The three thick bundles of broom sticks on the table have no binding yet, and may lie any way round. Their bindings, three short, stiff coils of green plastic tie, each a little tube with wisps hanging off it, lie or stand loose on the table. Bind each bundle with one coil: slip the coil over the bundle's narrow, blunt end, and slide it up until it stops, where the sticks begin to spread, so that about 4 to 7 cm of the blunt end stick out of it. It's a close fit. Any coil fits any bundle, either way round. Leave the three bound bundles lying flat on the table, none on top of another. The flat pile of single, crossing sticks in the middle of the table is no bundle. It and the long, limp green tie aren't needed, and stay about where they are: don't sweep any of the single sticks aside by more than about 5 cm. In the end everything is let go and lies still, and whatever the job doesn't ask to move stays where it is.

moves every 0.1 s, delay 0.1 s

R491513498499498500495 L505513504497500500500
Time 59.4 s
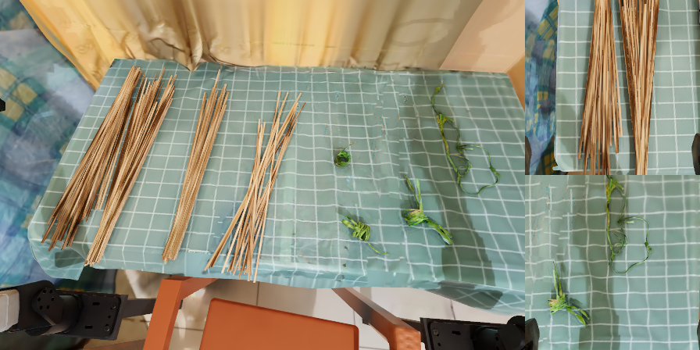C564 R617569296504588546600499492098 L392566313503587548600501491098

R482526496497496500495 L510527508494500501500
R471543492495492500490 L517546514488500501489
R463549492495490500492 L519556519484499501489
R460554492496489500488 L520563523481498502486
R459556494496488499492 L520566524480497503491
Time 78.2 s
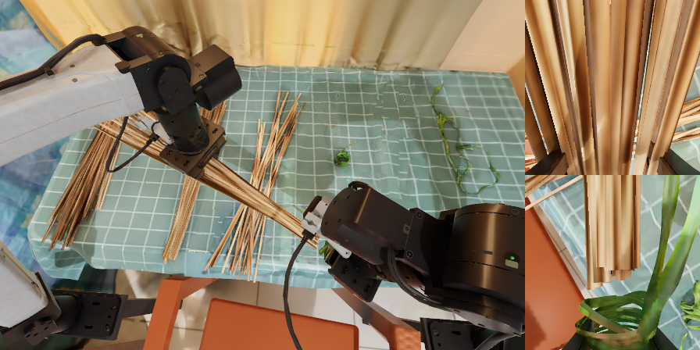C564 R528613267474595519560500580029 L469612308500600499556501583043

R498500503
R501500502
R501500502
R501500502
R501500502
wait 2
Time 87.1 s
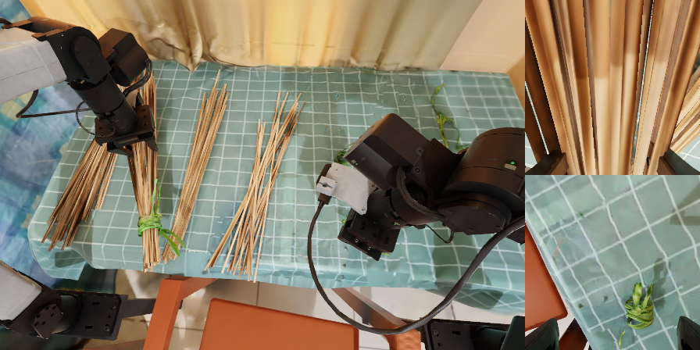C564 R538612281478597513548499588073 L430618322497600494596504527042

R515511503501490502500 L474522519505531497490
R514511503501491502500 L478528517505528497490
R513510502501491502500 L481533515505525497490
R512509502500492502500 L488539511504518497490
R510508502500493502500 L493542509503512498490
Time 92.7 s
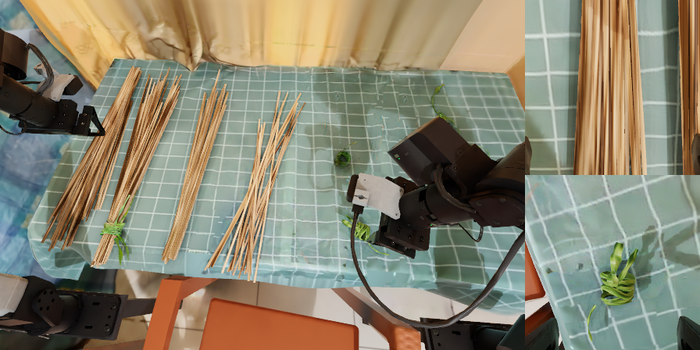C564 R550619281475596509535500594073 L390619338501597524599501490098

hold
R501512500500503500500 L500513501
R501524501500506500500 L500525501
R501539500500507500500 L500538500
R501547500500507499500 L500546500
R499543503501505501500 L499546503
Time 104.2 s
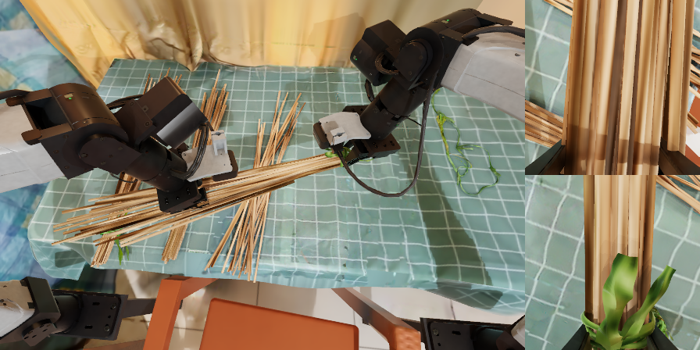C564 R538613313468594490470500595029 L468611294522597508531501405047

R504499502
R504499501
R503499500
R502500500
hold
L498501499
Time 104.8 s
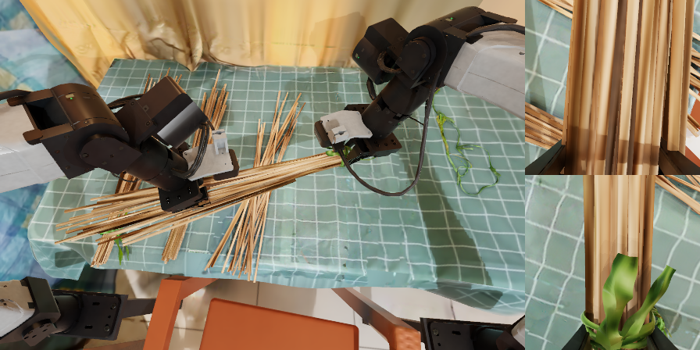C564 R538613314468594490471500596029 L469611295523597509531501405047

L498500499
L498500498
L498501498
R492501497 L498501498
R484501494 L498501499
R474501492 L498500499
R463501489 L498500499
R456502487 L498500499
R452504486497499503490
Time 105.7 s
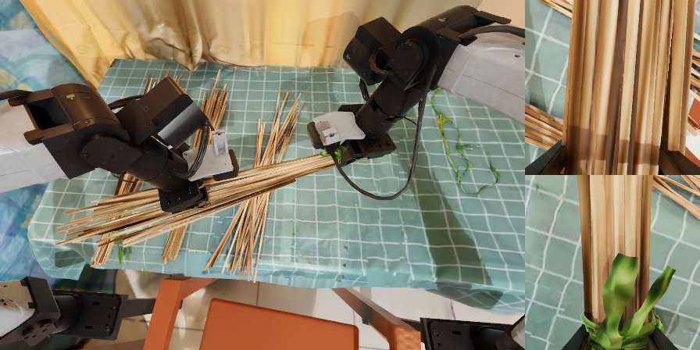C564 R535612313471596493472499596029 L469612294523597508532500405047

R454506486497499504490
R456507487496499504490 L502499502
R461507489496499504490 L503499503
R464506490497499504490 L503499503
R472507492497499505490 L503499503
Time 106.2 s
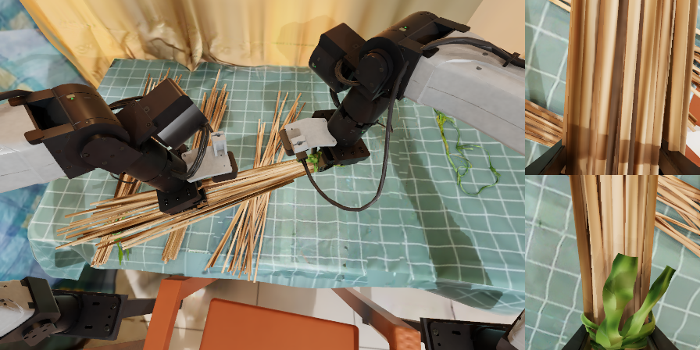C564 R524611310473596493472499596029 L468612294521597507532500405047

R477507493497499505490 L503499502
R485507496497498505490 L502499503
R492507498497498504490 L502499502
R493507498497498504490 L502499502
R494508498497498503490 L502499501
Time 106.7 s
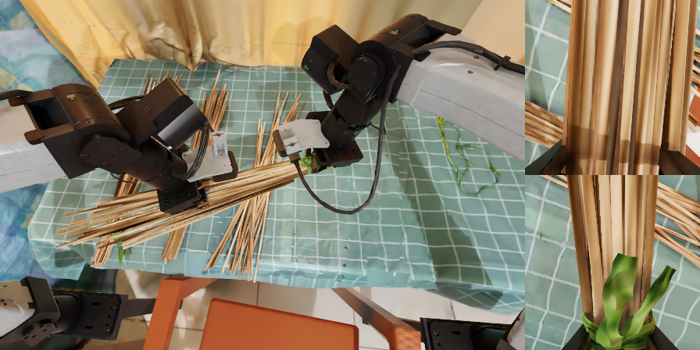C564 R521611309471595493473499596029 L468612294522597508531500405047

R494508498498498503490 L502499501
R494508497498498502490
R494508497498498502490
R494508497498498502490
R495508497498498501490
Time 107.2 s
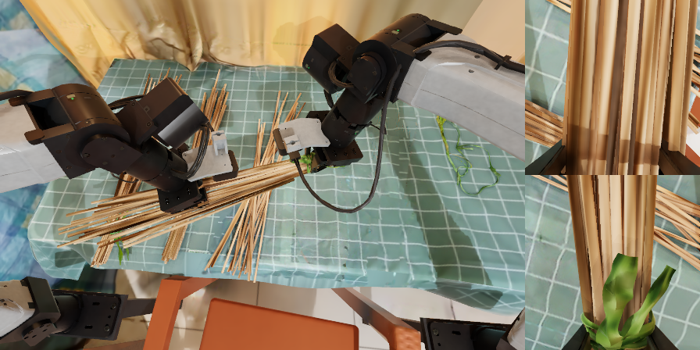C564 R521611309470595493473499596029 L468612294522597508531501405047

R496506497498498501490
R497505497 L501498500
R497505498 L501498501
R498505498 L501498501
R498505498 L502499500
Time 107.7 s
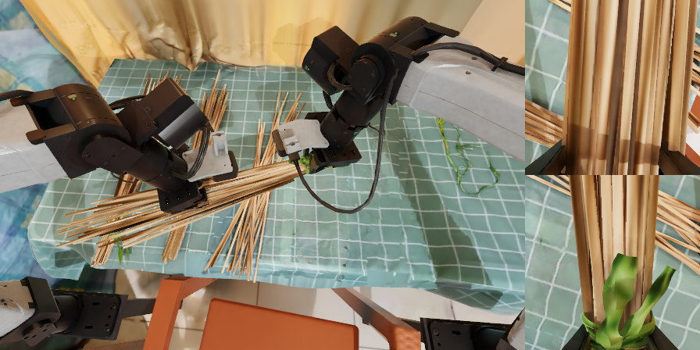C564 R520612309468595492472499596029 L468612294521597508531501405047

R499505498 L502499500
R499505498 L502499500
R500504499 L502499501
R500503499 L502499500
L502498500
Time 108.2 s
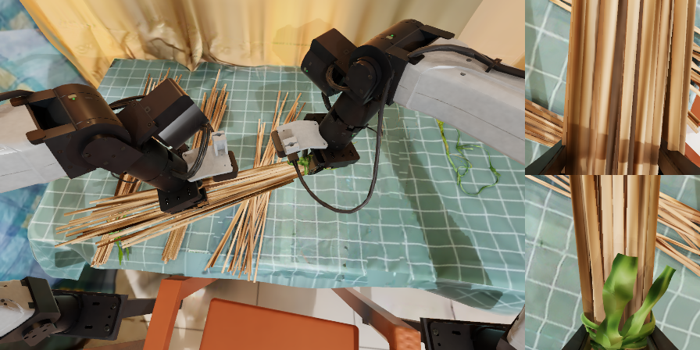C564 R520613309468594491472500596029 L468612294521597508531501405047

L502499500
L501499500
L501499501
R501500499500500499538
R501500500500500499538
R502499500500500499531
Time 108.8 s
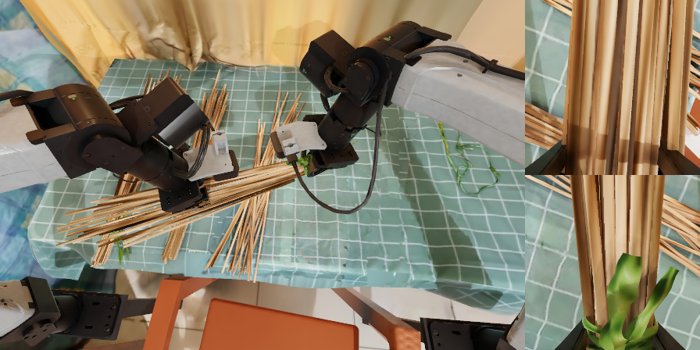C564 R519613308468594489471501596050 L470611295525596510532501405047

R505498504 L489503492497501506490
R506495507502502500500 L484505489496501508490
R505495507503502500500 L484505489496501508490
R503495505 L485505491496501507490
R504496505 L487505492497501506490
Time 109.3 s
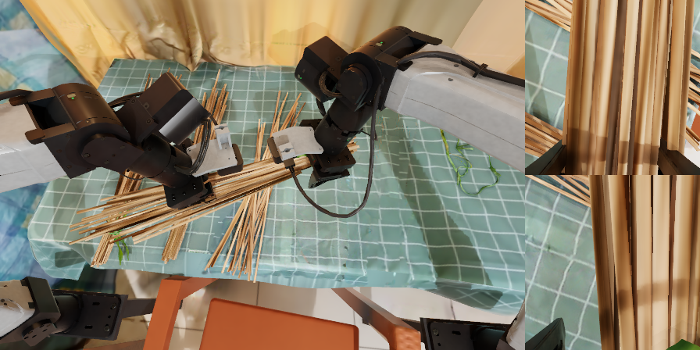C564 R518614307469594488470503595066 L472611296527596511532501405047

R504496505 L490503494498501505490
R504489505504501502500 L494502497499501503490
R504481505506500504500 L496501499
R504473504507500506500
R505466505509500507500
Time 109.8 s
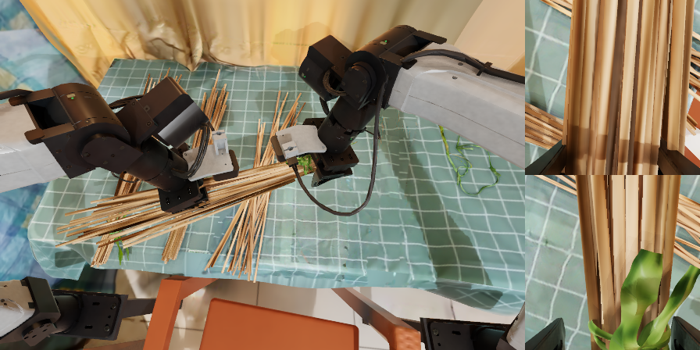C564 R520614308469594489471502596066 L469611294523597508531500405047

R508464508510499505500 L486501508501495500490
R511466509510497502500 L472501516501490500490
R516474513510496495500 L454502525500483500490
R520478516511495490500 L444504530499479501490
R524488514510494485500 L441506532499475501490
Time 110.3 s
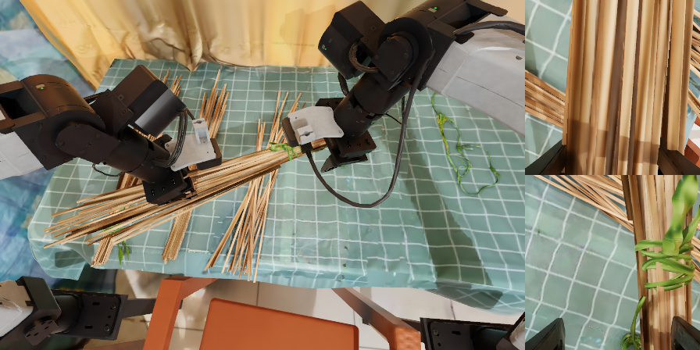C564 R524603312467594499470490595066 L460610300523597512541501409047

R526500515510494482500 L442507529498475501490
R526511515509495479505 L444508526498475501490
R525514517509495479505 L445508526498474501490
R523512519510495479500 L446509525498473500490
R522509520511495480500 L447509525498473500490
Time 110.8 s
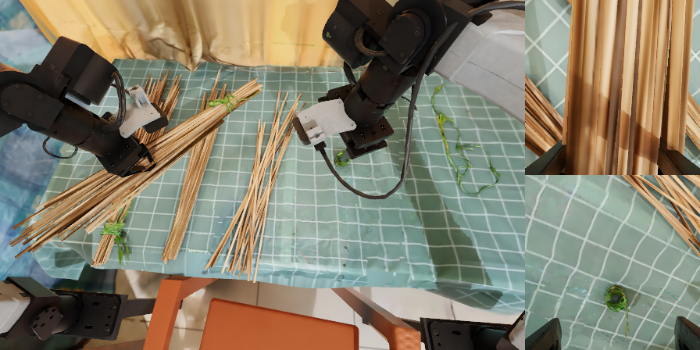C564 R533601317486599509462486591070 L436609314517597519570502429047

R521508520511494480500 L448512526498473500490
R521508520510494479500 L449515527498473500490
R520510519510494479505 L449521530498473500490
R518511518509494479505 L449527533498472499490
R516511516509494481500 L449531535499472499490
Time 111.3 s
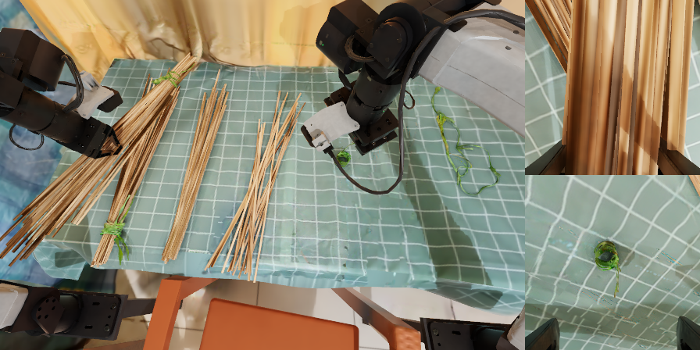C564 R541604323507598519454486588074 L414612323509597522591501458047

R513514514508494481500 L448533537501472499490
R511518512506495482500 L452538536501474500490
R508519512505495482500 L456541535502476500490
R505520510503495483500 L469544529502484500490
R503520508502495484500 L480545522503491500490
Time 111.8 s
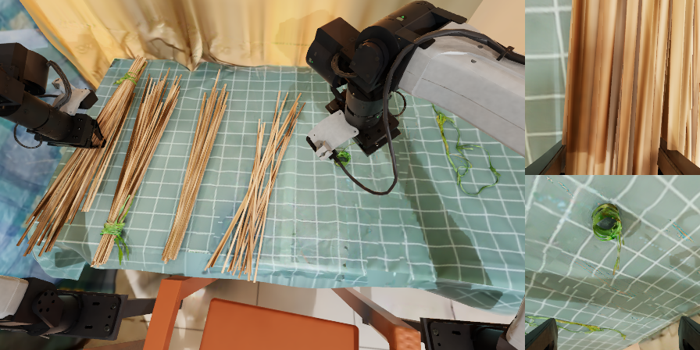C564 R546608327525593526447491584075 L394626334501598522599501489047

R502519505500495485500 L491540514503495500490
R501517503500495486500 L497539506
R500511502500496489500 L499530502
R499505502501497493500 L499521502
R499501501501497495500 L499515501
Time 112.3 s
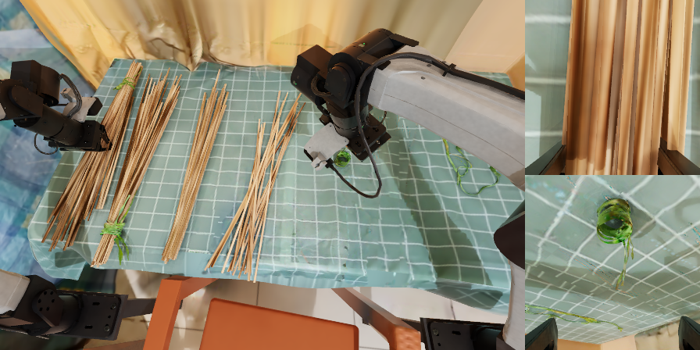C564 R547615328536589527443499582075 L391635338500597525600502493047

R499499501501498496500 L499514499
R499500501501498496500 L499515497497498499490
R499500501501498497500 L499515496497498499490
R499500500500498497500 L500514495497498499490
L500509496
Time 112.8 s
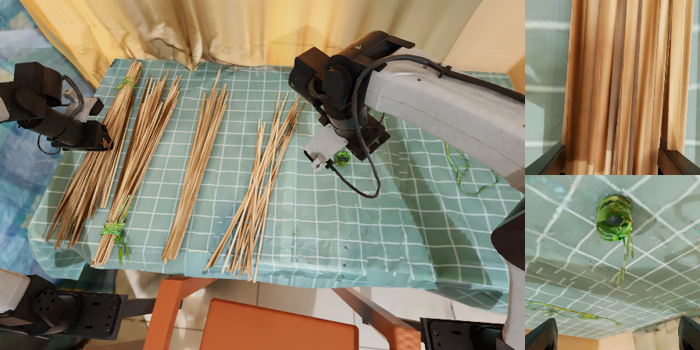C564 R547614328538588528442499581075 L391638339500597526600502494047

L499504498
hold
hold
hold
L500501500500501500540
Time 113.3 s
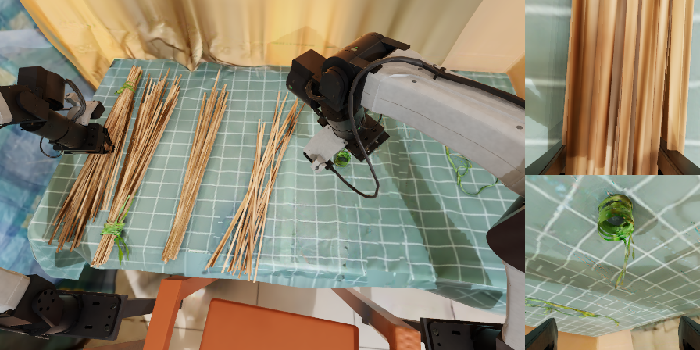C564 R547615328539588528441501581075 L390639338500597524600501496047

L500501500500501500540
L500501500500501500540
L501501498499501500515
L501502497498501500510
L501501497
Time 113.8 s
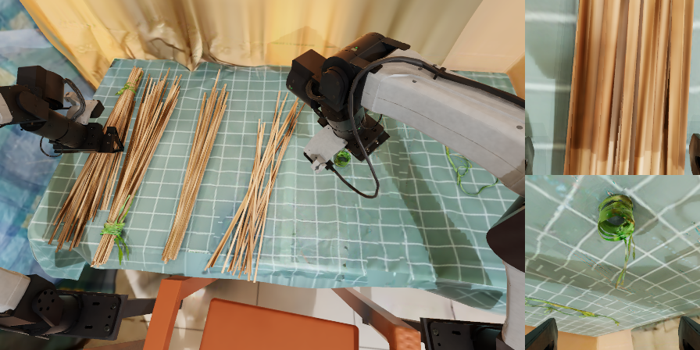C564 R547615328539588528441501581075 L390639339500597526600501496096

L501501497
L501500498
hold
L501485499
L501470500
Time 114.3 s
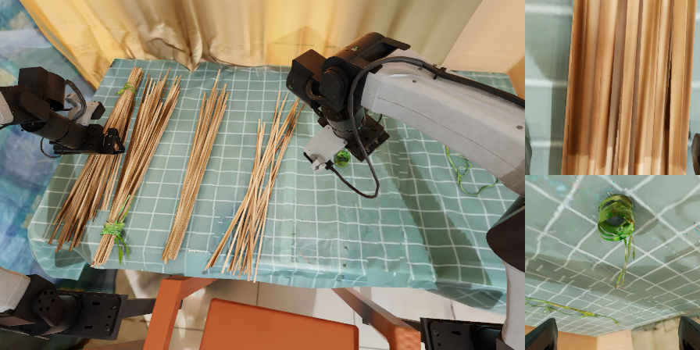C564 R547615328539588528441501581075 L390639338500597524600501495098

L509451502500501500500
L517434503500501500500
L538438499498502501500
L558451491495502501500
L570473483491501500500
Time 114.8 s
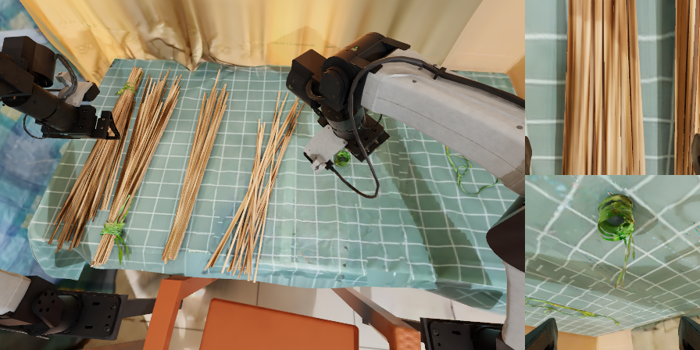C564 R547615328539588528441501581075 L397624340501598522600501491098

L571486479489499501500
L567492482489497501491
L566497486490496502491
L564498487490496502490
L563496487491496502495
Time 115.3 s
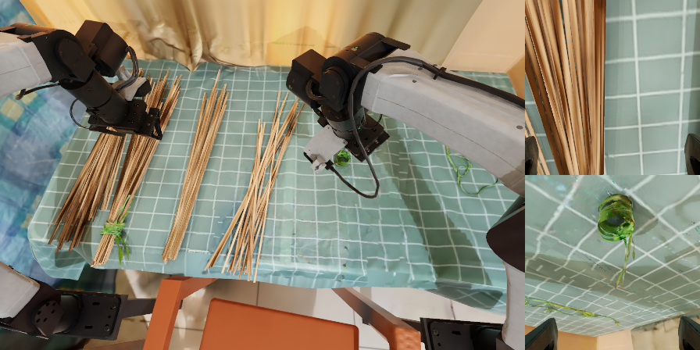C564 R547615328539588528441501581075 L429620335502599510599500483088

L556495488492496502495
L550495488493495502500
L540496489493495502500
L534496489494495502500
L520496491495496502500
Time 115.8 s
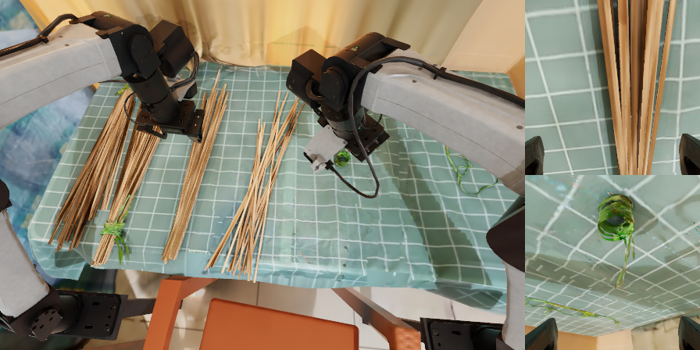C564 R547615328539588528441501581075 L452620332500600503598500482083

L509496492497496501500
L501496494498496501500
L500497496498497500500
L500496497
L501496498
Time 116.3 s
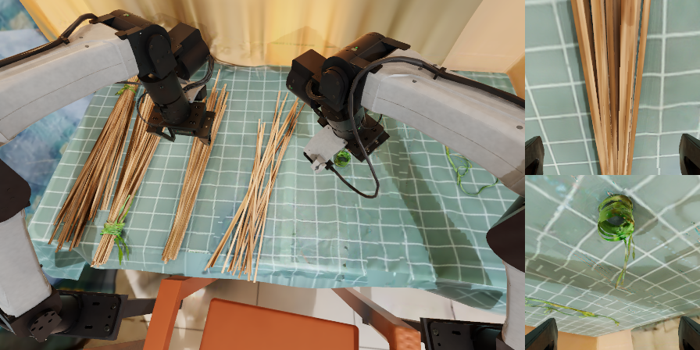C564 R547615328539588528441501581075 L456620330498600500599502483083

L501497499
L501498500
hold
hold
hold
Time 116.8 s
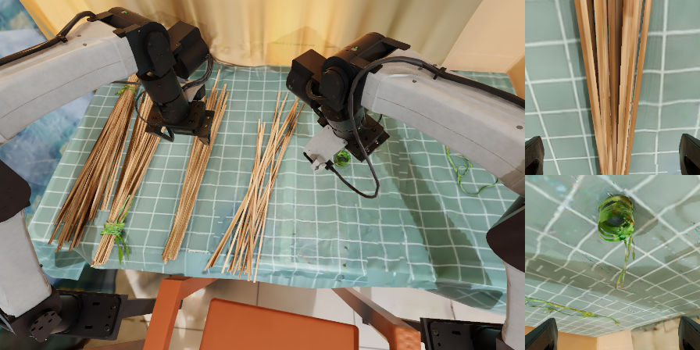C564 R547615328539588528441501581075 L455619330498600499599501485083

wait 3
R501514501 L501512500
R502527501 L502524500
R503543501 L502537500
R502548503 L501545501
R499544506503500502500 L502543503
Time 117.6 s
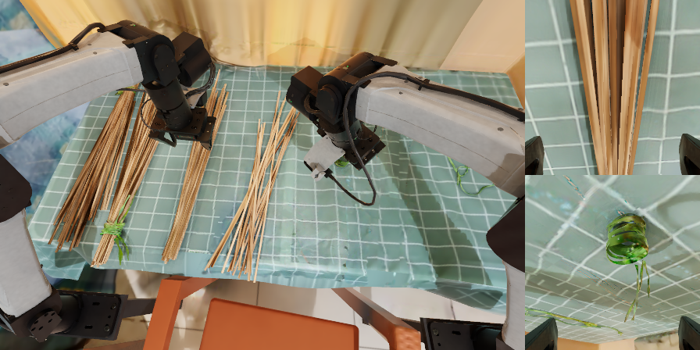C564 R548623327541587526441504580075 L455625329498600498599502485083

R496541508504500503500 L503539505
R496536507503500502500 L503530505503500498500
R497533506 L503525505503500498500
R499522504 L502517503
R500514503 L502511502
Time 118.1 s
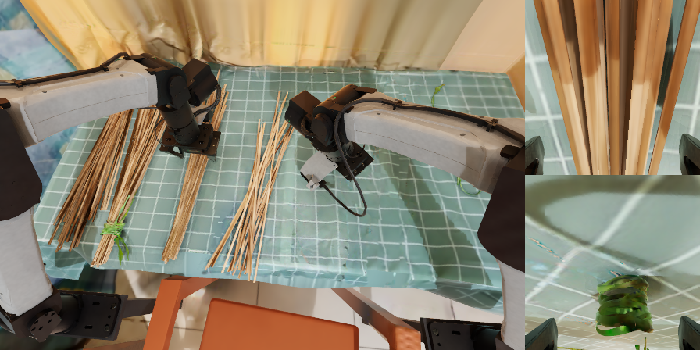C564 R548636328540588527441502580075 L455638329498600498599502485083

R501508502 L501507501
R502507501 L500505499
R503507500 L499505498
R503507499 L498505498
R502506498 L498504498
